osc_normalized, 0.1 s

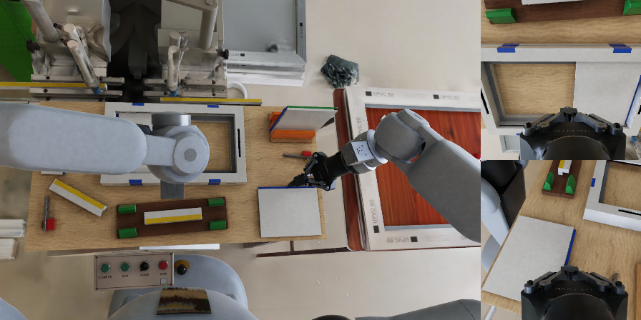R 329 -254 214, -16 52 -84, 96 29 0, 0. L 415 35 263, 37 2 -93, -5 100 0, 0. Camera 142 9 1068, 27 -15 -95, 0 -99 16

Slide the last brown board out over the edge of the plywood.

[-0.040, -0.002, 0.001, 0.000, 0.000, 0.000, 1.00, 0.000, 0.000, 0.000, 0.000, 0.000, 0.000, 1.00]
